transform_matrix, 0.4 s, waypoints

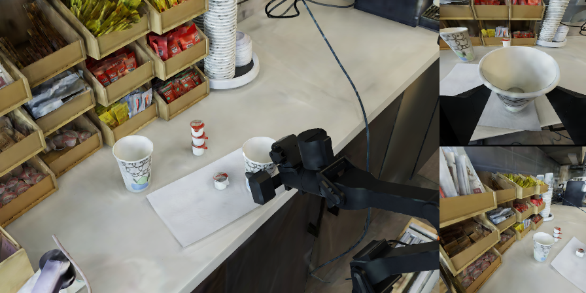R 319 -39 71, 90 -11 -42, -12 -99 0, 86. Camera -169 641 868, 50 -55 -66, -74 -67 0
matrix: 0.417 -0.122 0.900 0.319 -0.050 -0.993 -0.111 -0.039 0.907 0.001 -0.420 0.071; gripper: 0.086

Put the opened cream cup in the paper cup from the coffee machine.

matrix: 0.445 -0.105 0.889 0.256 -0.040 -0.994 -0.098 -0.030 0.895 0.008 -0.446 0.126
